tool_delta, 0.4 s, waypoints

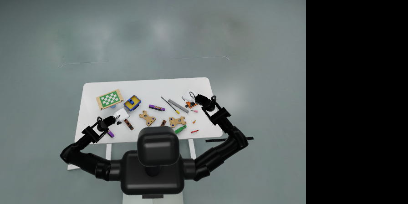R 246 1056 550, -14 98 -11, -59 0 81, 54, tips -45 112 187, -44 183 203, -49 123 148, -68 130 138, -88 137 128. L -223 1194 473, 7 100 -6, 74 -1 67, 54, tips 35 101 189, 38 188 200, 43 125 148, 65 130 140, 85 134 133. Camera 1309, 0 88 47, 100 0 0

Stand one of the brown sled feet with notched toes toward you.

R500500500500500500497t500500500i500500500 L516519585502511507497t500499500
